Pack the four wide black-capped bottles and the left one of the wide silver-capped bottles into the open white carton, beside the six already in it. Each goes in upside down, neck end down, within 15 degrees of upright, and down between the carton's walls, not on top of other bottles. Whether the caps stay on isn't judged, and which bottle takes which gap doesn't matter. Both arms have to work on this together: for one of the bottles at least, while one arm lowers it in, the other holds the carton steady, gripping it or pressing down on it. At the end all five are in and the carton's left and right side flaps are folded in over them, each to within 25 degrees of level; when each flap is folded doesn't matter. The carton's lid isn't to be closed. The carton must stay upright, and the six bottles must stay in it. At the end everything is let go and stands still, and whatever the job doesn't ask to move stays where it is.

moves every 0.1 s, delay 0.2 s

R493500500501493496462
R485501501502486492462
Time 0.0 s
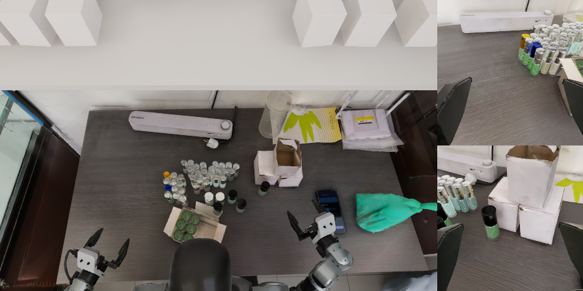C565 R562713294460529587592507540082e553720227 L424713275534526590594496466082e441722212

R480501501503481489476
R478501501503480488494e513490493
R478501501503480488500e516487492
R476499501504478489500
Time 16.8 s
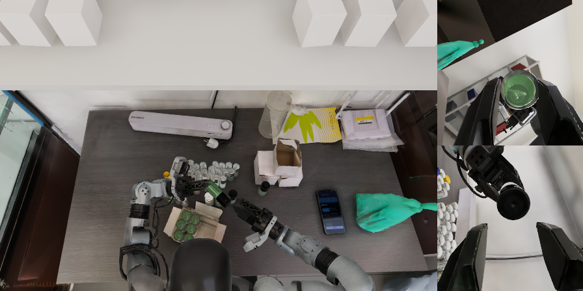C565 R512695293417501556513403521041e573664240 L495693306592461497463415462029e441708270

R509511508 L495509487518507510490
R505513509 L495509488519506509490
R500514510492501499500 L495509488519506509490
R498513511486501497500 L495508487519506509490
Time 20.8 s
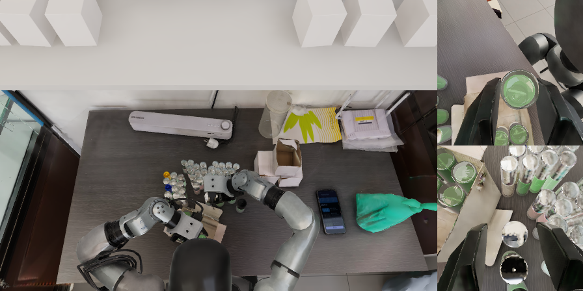C565 R491726306434575496497503600041e549670277 L490709268567564462452499413029e421686262

R494498505 L500505504
R494498505 L500505505
R495497505 L500505505
R497495505 L500503505
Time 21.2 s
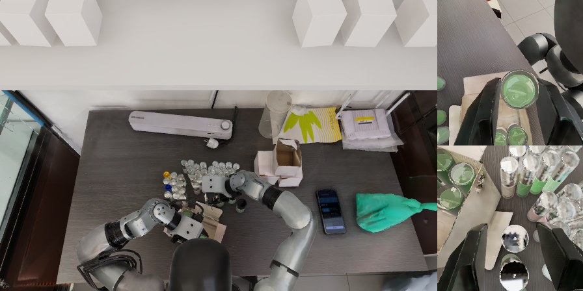C565 R490727306434575496497503600041e548671277 L490710268567564462452498412029e421686262

R498494505 L500502506502498499490
R498494505 L500502506502498499490
R498494505 L500502507501497500490
R498494505 L499501507501497500490
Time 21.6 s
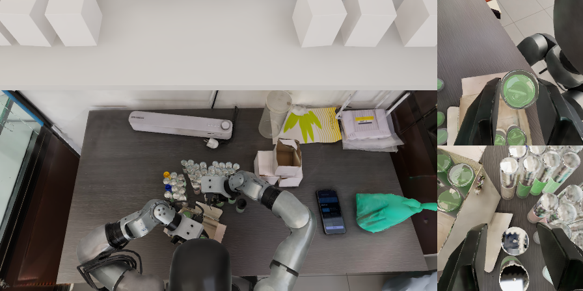C565 R489728306434575496497503600041e548671278 L491710267567563462451498413029e421686262

R498495503 L499501505
R499496502 L500500504
R499498501 L500499502
R500499501
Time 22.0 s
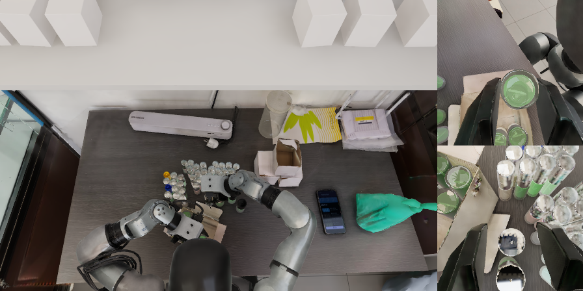C565 R489727307434575497498502600041e548671278 L490711268568564463453499412029e421687261

hold
hold
hold
R501505500 L501506502
